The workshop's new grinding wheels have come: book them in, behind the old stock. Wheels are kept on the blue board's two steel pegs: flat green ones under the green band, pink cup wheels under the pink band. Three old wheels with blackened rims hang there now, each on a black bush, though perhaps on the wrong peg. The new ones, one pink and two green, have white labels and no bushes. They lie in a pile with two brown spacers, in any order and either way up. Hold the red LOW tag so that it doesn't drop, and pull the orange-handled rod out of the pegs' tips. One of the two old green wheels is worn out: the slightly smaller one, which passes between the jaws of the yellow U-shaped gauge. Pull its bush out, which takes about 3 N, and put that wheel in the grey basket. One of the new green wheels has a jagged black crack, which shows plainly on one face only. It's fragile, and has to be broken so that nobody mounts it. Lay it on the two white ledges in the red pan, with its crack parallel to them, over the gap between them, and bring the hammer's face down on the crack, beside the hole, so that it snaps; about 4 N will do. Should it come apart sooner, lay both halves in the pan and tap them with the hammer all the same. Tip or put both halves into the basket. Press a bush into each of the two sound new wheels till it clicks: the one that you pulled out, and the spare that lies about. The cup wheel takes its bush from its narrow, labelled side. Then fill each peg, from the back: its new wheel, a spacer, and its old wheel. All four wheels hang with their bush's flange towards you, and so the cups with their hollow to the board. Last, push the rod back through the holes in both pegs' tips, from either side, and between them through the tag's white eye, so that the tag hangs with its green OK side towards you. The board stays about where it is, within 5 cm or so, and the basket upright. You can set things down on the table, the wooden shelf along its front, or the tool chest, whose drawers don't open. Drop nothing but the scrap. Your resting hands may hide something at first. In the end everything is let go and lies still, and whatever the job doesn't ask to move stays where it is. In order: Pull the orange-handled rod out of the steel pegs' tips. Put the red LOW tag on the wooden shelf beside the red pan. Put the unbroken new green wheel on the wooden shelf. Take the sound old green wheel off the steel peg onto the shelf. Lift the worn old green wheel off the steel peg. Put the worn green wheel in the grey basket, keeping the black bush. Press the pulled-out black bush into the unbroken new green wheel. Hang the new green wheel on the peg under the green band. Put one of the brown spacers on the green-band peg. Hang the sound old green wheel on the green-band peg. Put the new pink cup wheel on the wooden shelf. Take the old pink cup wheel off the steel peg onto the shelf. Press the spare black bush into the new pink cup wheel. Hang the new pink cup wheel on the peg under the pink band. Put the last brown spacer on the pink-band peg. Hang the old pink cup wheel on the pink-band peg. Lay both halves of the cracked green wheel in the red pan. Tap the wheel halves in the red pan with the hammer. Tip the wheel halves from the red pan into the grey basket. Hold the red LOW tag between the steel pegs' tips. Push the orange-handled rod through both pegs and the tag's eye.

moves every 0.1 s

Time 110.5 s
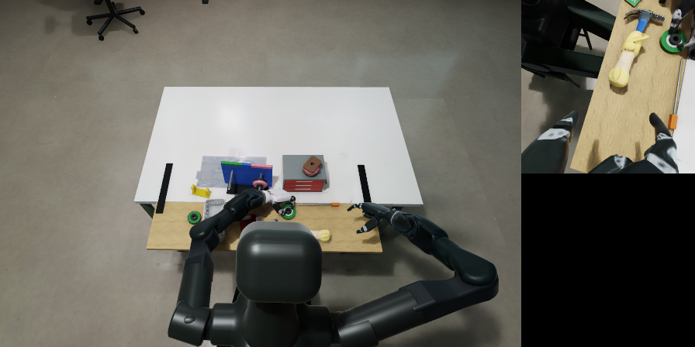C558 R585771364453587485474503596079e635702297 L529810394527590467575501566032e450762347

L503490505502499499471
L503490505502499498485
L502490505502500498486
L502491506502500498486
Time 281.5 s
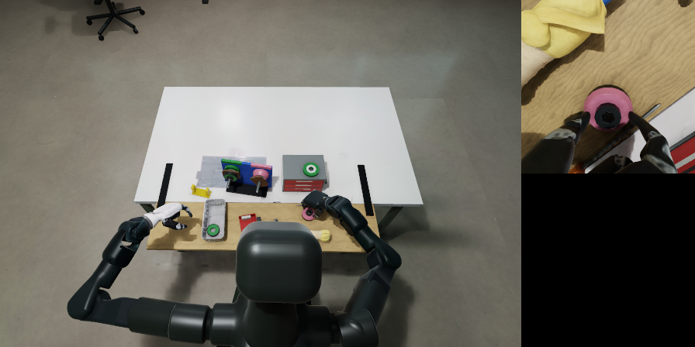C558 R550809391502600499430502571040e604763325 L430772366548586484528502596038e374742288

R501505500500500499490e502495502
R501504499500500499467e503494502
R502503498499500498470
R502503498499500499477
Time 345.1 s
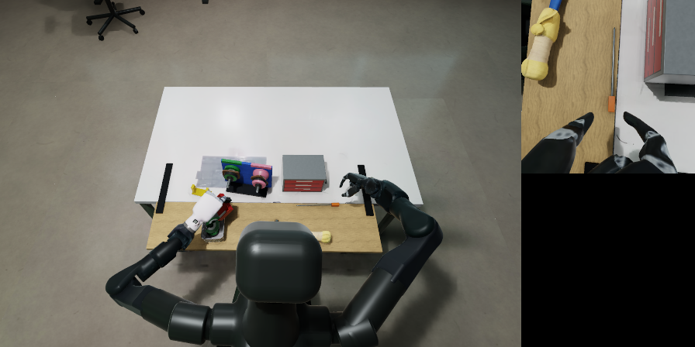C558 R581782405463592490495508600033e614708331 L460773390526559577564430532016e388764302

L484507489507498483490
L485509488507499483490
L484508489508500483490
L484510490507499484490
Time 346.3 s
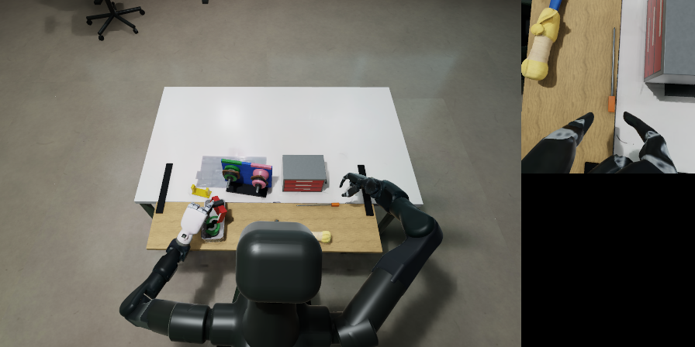C558 R581782405463592490495508600033e614708331 L452772384543529586532407515016e396780290

L499484499
L499491499
L499497499
hold
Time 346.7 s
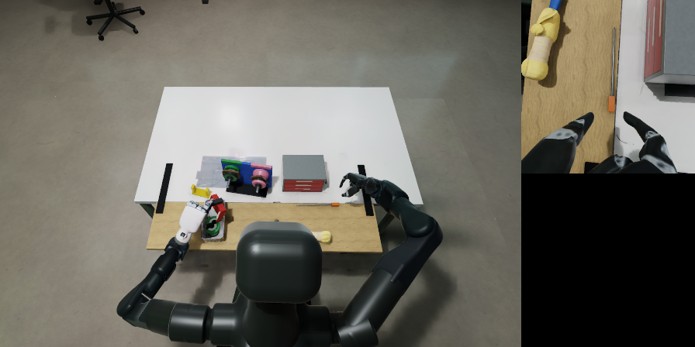C558 R581782405463592490495508600033e614708331 L452768383543529586532407515016e394778290

hold
L499502500
L499502500
hold
hold
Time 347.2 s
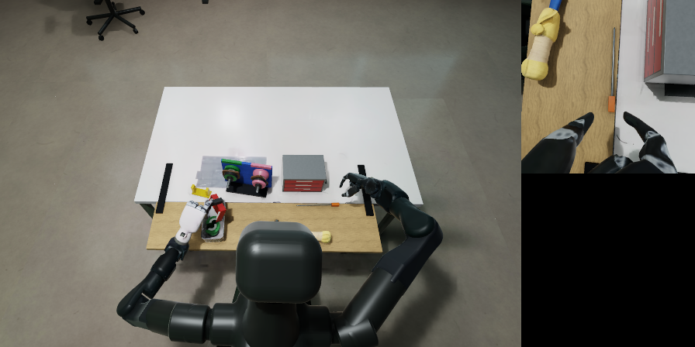C558 R581782405463592490495508600033e614708331 L452768383543529586532406515016e394778290

L502501501498500502490
L504501502497500504490
L508500504495500509490
L511499507493500512490
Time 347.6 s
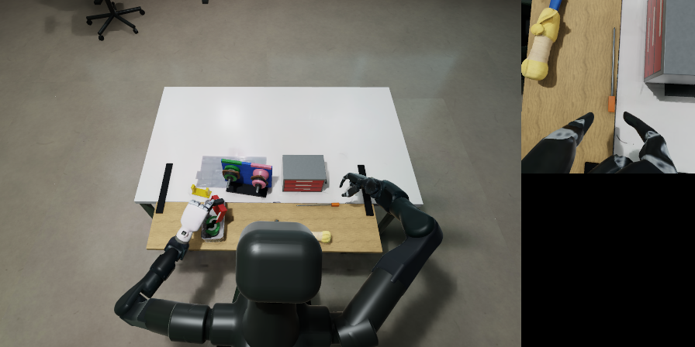C558 R581782405463592490495508600033e614708331 L453770385539539583539411523016e393776291

L513496508492501514490
L515496508492501516490
L515495509492501516490e495486517
L516494509492502516490e497487521
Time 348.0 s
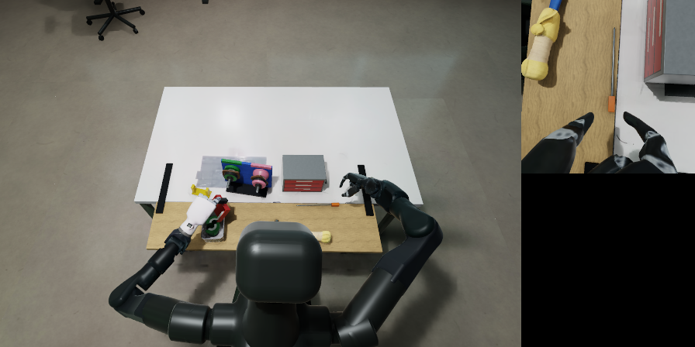C558 R581782405463592490495508600033e614708331 L458772388529558576557426535016e390770297

L518493508493502515490
L520491507493503516490
L528494502494506516490
L534496499495508515490
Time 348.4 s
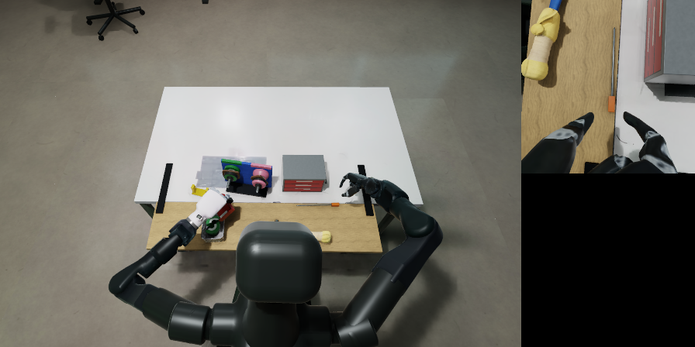C558 R581782405463592490495508600033e614708331 L465772389517572568573445540016e390764307

L537505496496509514490
L536510495497509512490
L530511495498508509490
L529513495498508509490
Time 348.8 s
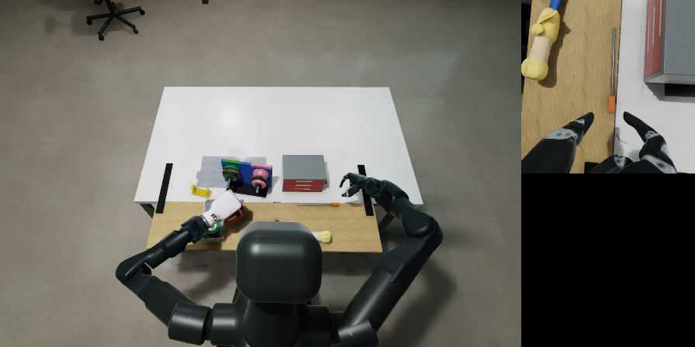C558 R581782405463592490495508600033e614708331 L476777387511578562585460535016e394762316

L530517496497507511490
L528516496497507509490
L528517496497508509490
L526521497496507511490
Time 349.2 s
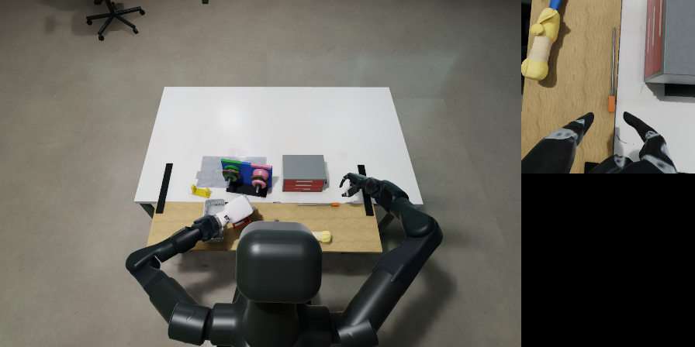C558 R581782405463592490495508600033e614708331 L486785384506582557592474529016e400763323

L525519498497507510490
L521516498498506508490
L515515499498505507490
L512513500499504506490e508490515
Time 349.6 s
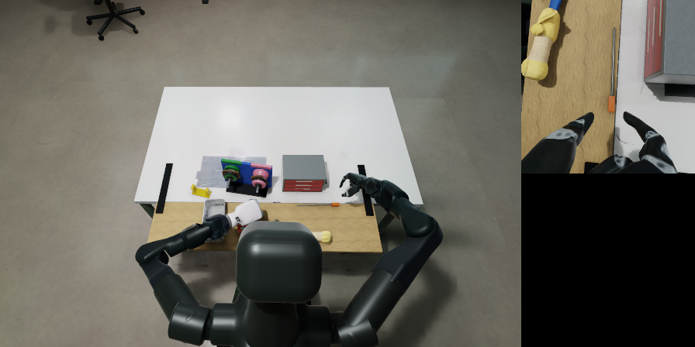C558 R581782405463592490495508600033e614708331 L492792382500585553596485523016e406763328

L510510500499503505490e506488514
L508507501500503504490
L505505502500502503490
L505505501499502502490
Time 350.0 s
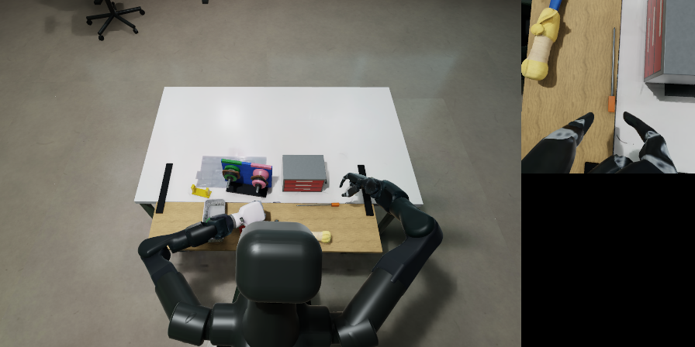C558 R581782405463592490495508600033e614708331 L495795382498585552598491520016e408761332

L505505500499502502490
L505506500500502503490e504491509
L506507500500502503490e504490510
L505504501
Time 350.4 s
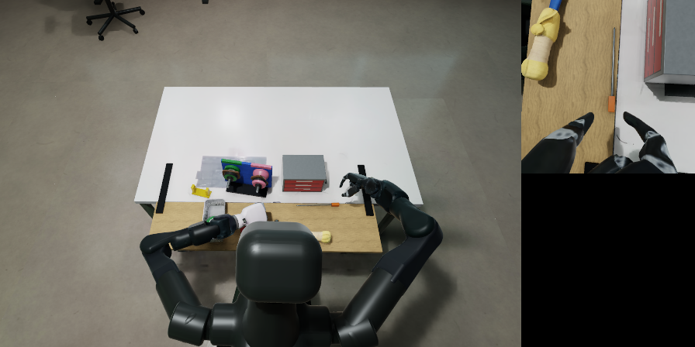C558 R581782405463592490495508600033e614708331 L496798381496586551598494518016e410759334

L503501501
L502499501
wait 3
L502499501
hold
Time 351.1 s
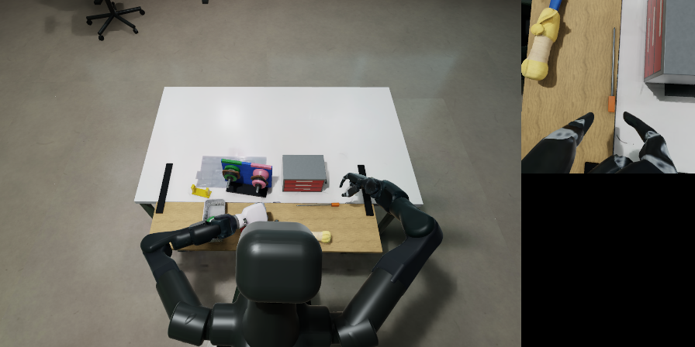C558 R581782405463592490495508600033e614708331 L496798381496586551598495517016e410758335

hold
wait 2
L500503500
L500507500
L500510500
